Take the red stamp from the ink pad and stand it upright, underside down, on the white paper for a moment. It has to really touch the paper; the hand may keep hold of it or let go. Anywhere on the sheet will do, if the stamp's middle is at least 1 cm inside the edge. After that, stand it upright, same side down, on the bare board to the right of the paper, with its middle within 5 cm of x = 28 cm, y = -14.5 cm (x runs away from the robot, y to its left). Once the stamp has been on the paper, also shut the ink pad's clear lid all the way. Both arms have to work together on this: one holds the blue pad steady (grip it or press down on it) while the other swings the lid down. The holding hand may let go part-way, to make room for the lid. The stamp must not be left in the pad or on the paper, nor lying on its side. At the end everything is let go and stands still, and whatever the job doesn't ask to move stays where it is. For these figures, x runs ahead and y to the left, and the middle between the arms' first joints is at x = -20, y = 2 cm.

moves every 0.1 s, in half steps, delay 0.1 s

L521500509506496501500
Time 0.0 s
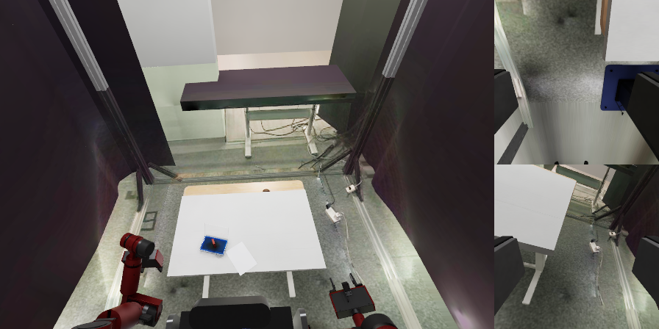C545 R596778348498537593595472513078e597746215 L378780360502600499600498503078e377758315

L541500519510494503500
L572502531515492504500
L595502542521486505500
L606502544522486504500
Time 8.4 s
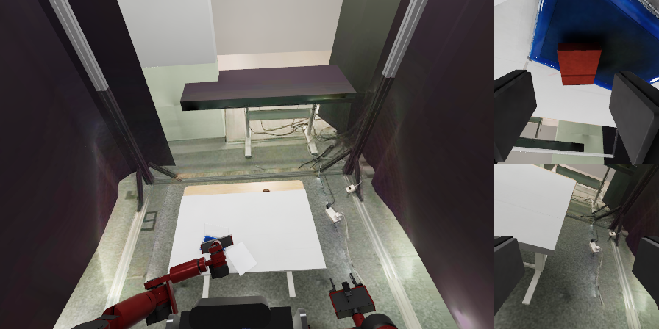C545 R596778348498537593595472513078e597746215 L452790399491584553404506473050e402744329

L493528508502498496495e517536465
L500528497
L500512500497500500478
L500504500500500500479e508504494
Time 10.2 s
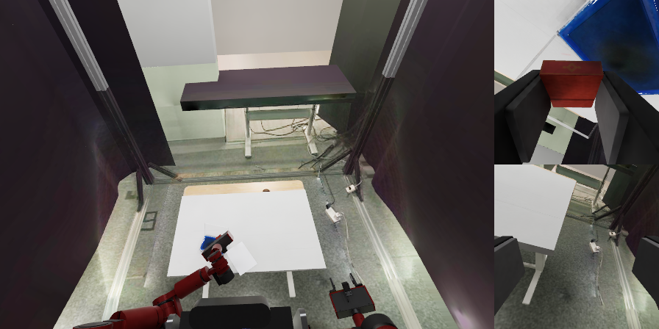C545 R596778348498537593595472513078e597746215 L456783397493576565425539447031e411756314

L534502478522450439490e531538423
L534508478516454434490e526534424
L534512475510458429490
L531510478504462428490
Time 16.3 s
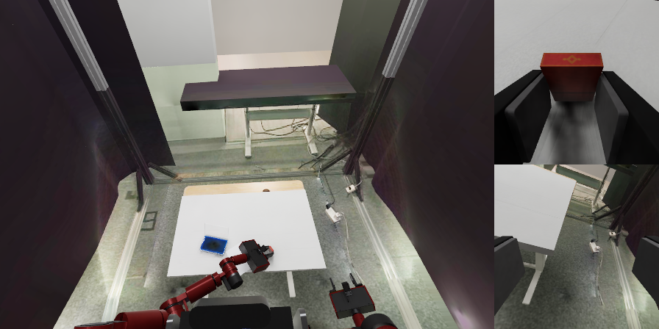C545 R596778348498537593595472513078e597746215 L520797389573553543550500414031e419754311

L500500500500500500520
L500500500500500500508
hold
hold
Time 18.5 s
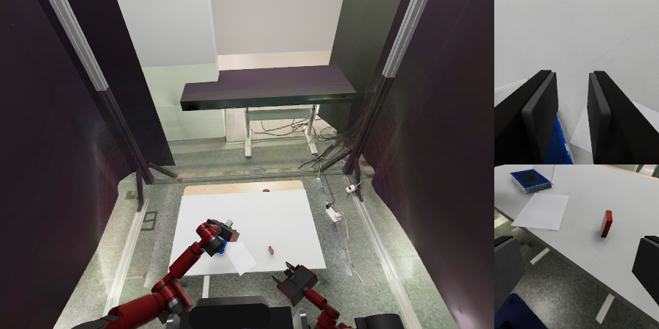C545 R521778358441548565573498568078e615767275 L466776410528586541587495451018e411739328

R374494525493470510500e467492635 L407488570482464513491
R375498529496476508500e458484629 L424490558485470511495e491402549
R383504536500480503500 L438486550490476510500e497398540
R376508533500486503500 L450490536491482509495
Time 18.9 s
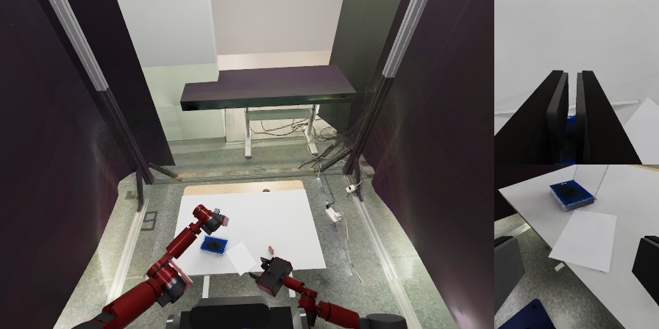C545 R497779363428547551560506580078e605767296 L450775421513592536596498471005e410723337

R378512537502492499500 L469488522495488506500
R378516532500492500500e405474559 L487494512500494503500
R380516535501492502500e407466555 L497494502
R398516533503492500500
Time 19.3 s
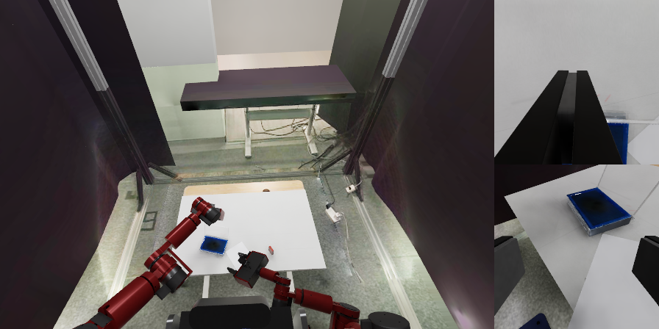C545 R468784372424547545553506584078e584762311 L445773426507594534598500478000e411710340

R411516528500492500500 Le498488504
R432520522 Le498486504
R450522519 Le500486503
R467524512 Le500486503
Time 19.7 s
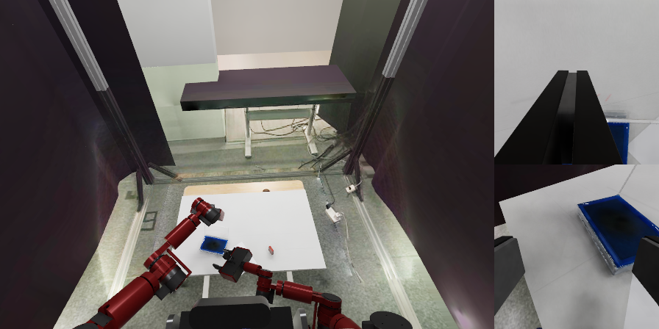C545 R454789376422547542550506586078e571757316 L445774426507594534598500478000e410711340

R476522508 Le500486503
R488512504 Le501486502
Le504486502
Le504486502
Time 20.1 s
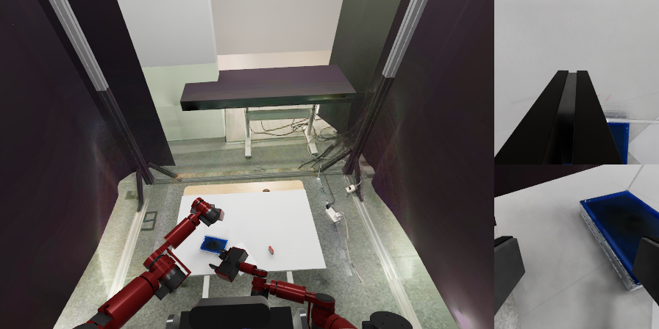C545 R450792378422547542550506586078e565755315 L444774426507594534598500478000e410711340

Le504486502
Le504486502
Le504486502
R500502500 Le504486502
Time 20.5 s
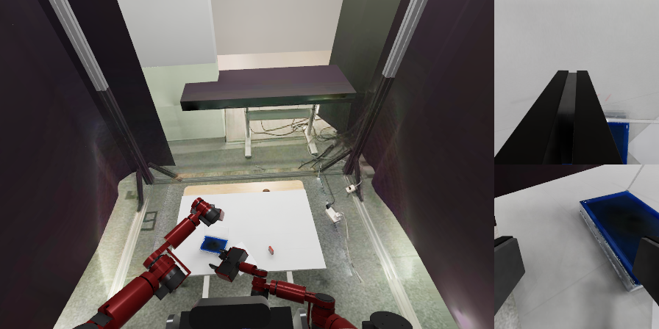C545 R450792378422547542550506586078e565755315 L445774426507594534598500478000e410711340

R500506500 Le506486501
R500508500 Le506486501
R502508499 Le504486502
R502508499 Le504486502
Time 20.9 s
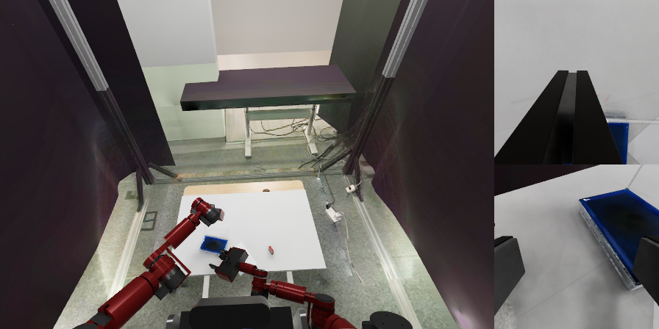C545 R450793378422547542550506586078e565755315 L445774426508594534598500478000e410711340

R500508500 Le506488501
R500508500 Le506486501
R500508500 Le504486502
R500508500 Le504486502
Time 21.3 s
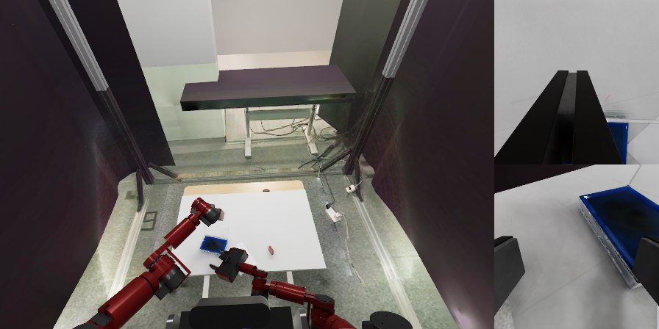C545 R450794378422547542550506586078e564756314 L445774426508594534598500478000e410711340

R502506499 Le506486501
R502504499 Le506486501
Le506486501
R502502499 Le504486502
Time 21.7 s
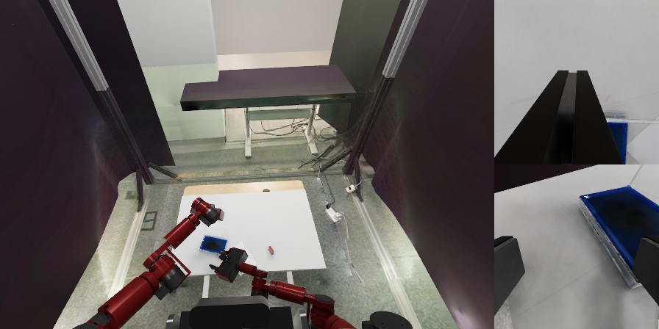C545 R450794378422546542550505587078e564756314 L445774426507594534598500478000e410711340

Le504486502
Le506486501
Le506486501
Le504486502
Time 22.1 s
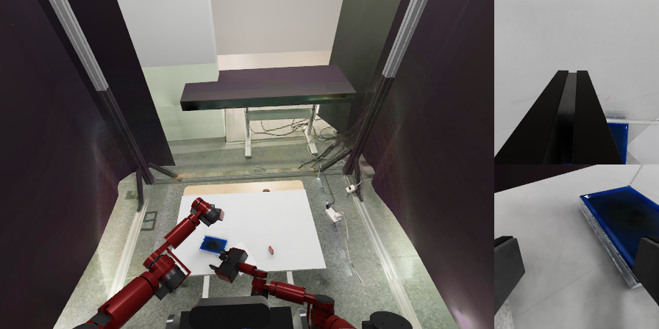C545 R450794378422547542550505587078e564756314 L445774426507594534598500478000e410711340

Le504486502
Le506486501
Le506486501
Le504486502
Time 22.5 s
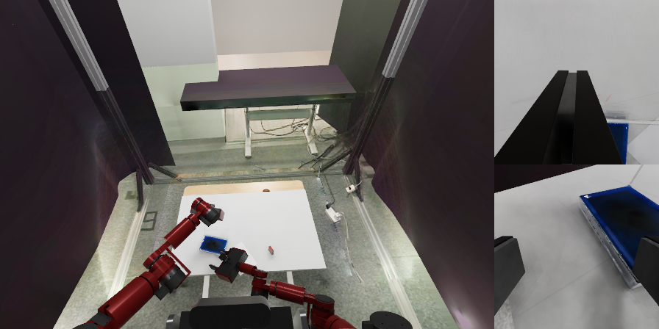C545 R450794378422547542550505587078e564756314 L445774426507594534598500478000e410711340

Le506486501
Le506488501
L504520502497502500500e513476501
R502502499 L502542506e522458499
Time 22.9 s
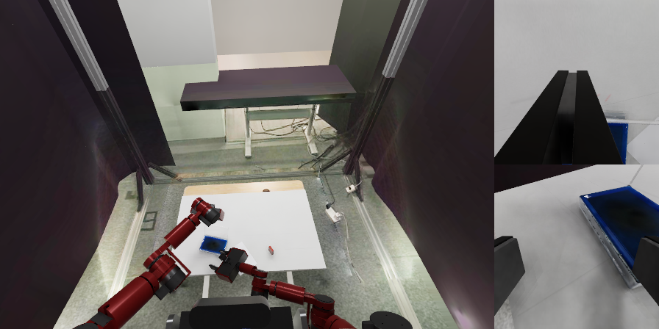C545 R450794378422547542550505587078e564756314 L445775426508594534598500478000e410712340

L494532492e492536496
L500528476
L490520465
L488500457
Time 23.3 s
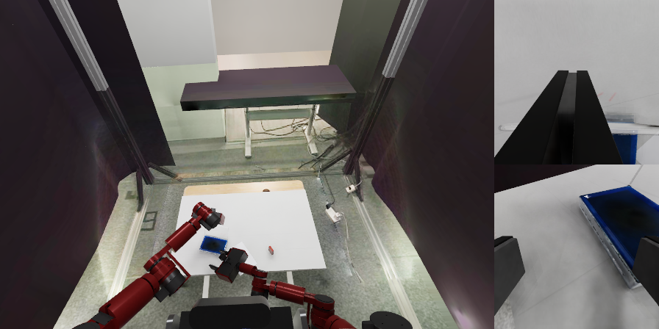C545 R450794378422547542550506587078e564756314 L444781423508594533597500477000e408718339

L488502457
L488502457
L487506455
L488510457
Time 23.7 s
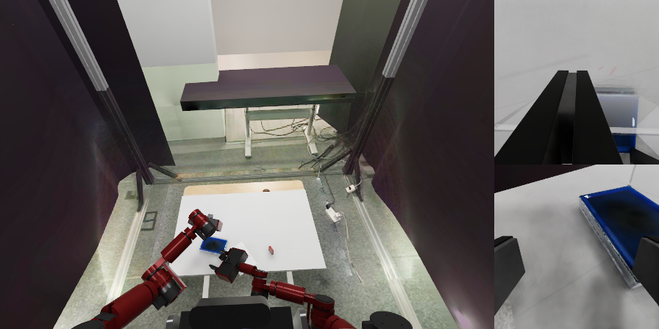C545 R450794378422547542550506587078e564756314 L442780413508594533597500477000e402733335

L489516458
L489522458
L491524467
L494522478
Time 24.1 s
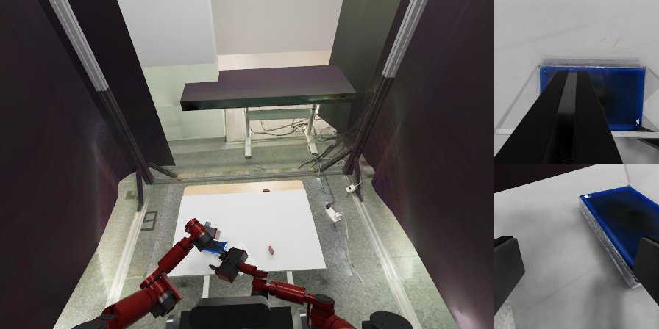C545 R450794378422547542550506587078e564756314 L440783404508594533597500477000e399743330

L495512489
L496504498
R501502502
hold
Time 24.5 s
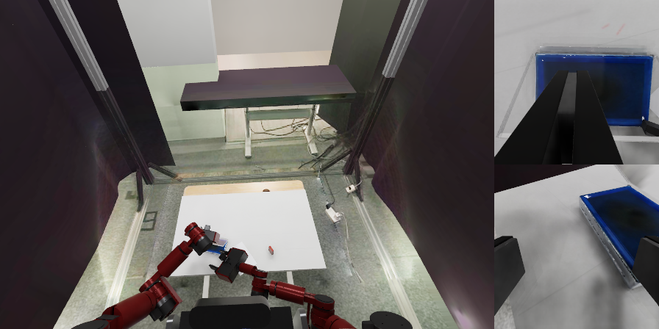C545 R450794378422547542550506586078e564756314 L440786402508594533597500477000e398746328

R502492499
R502484499 L497500502
R519482481 L497504500
R536484461 L498506497
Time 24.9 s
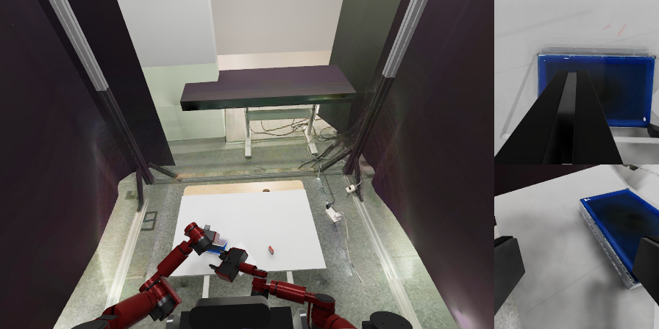C545 R451792377422547542550506586078e566756314 L439786402508594533597500477000e398746328

R548482450 L497512490
R553476444 L496520488
R541482458 L495528486
R527490473 L497530485
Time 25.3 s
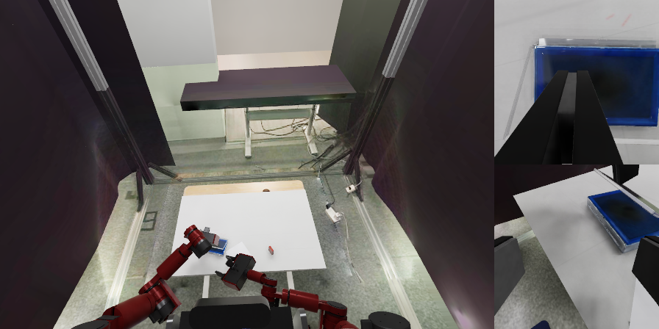C545 R460787366422547542550506586078e577762310 L439789400508594533597500477000e397748326

R512496486 L497528490
R503500498 L498524494
L498518497
L499514498
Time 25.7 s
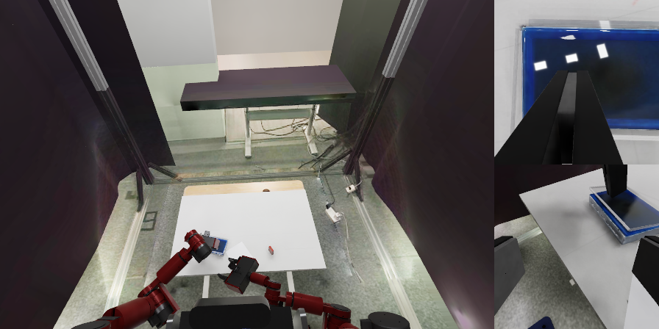C545 R463786364422547542550506586078e580764308 L438794398508594533597500477000e396751324

L499506498
hold
hold
hold
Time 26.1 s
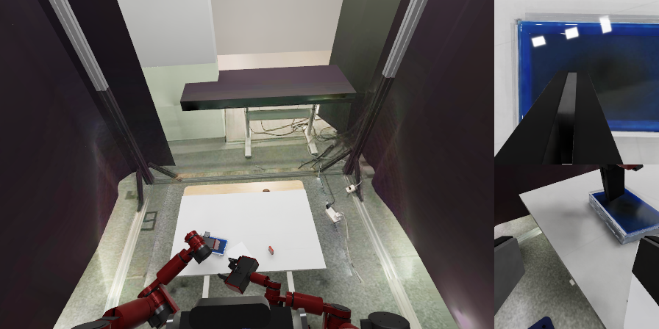C545 R463786364422547542550506586078e580764308 L438796398508594533597500477000e395752323

L500502500
L500504500
L500506500501498502500
L500506500
L500500500
hold
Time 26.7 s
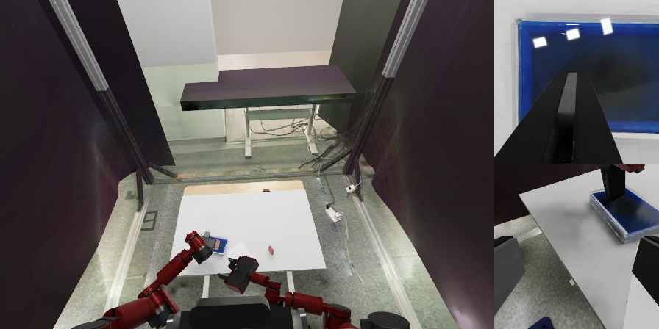C545 R463786364422547542550506586078e580764308 L438796398507594534598501478000e396752323

L500500500
L501498502
L500496500
hold
L501474502502500499514
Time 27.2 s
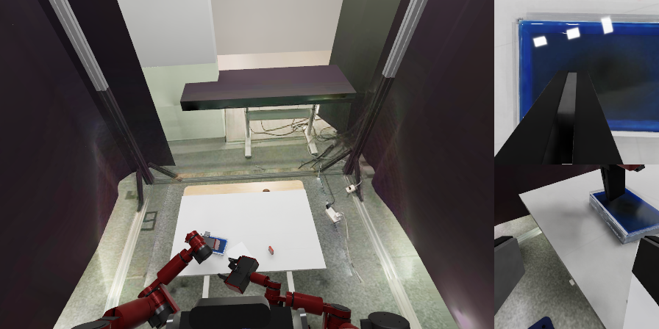C545 R463786364422547542550506586078e580764308 L438795398507594534598501478000e396751323

L501450502500500500510
L501432494500500500531
L499420486502500499529
L499428481502500499538
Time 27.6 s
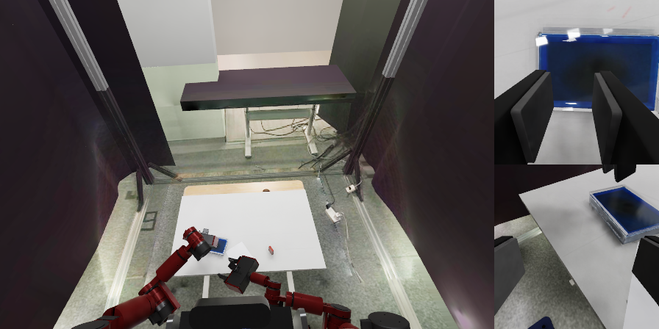C545 R463786364422547542550506586078e580764308 L438784397506594533598501479034e397749326

L496438478502500499525
L499466488502502499508
L503492500
hold
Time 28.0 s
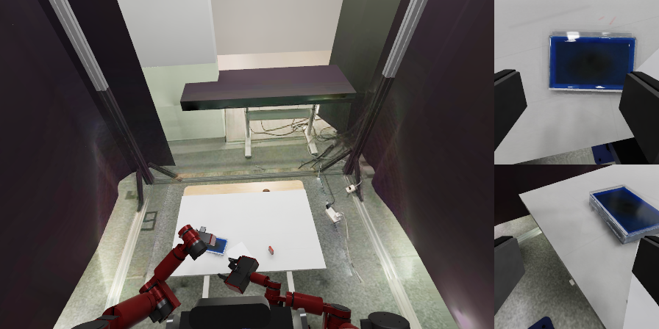C545 R463786364422547542550506586078e580764308 L437774393507594534598500478066e398747327

hold
hold
hold
hold
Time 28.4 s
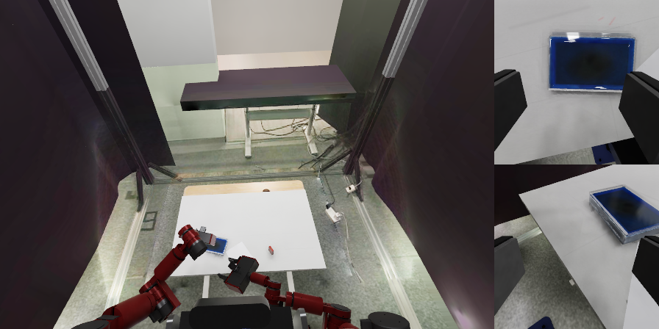C545 R463786364422547542550506586078e580764308 L437774393507594534598500478065e397747327

hold
hold
hold
hold
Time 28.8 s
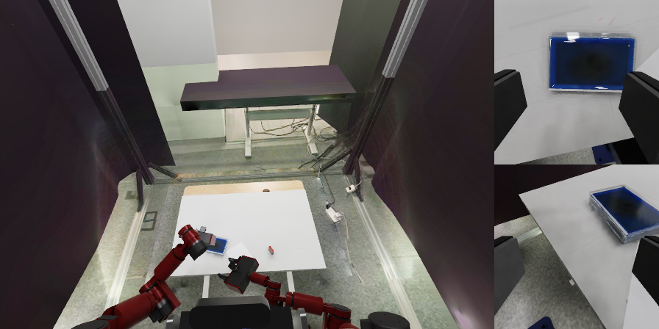C545 R463786364422547542550506586078e580764308 L437774393507594534598500478065e397747327

hold
hold
hold
hold
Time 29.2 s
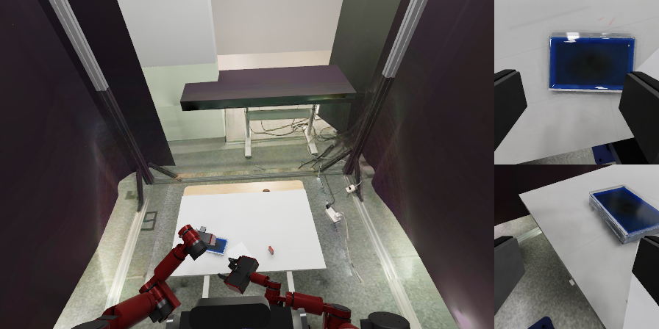C545 R463786364422547542550506586078e580764308 L437774393507594534598500478065e397747327

done
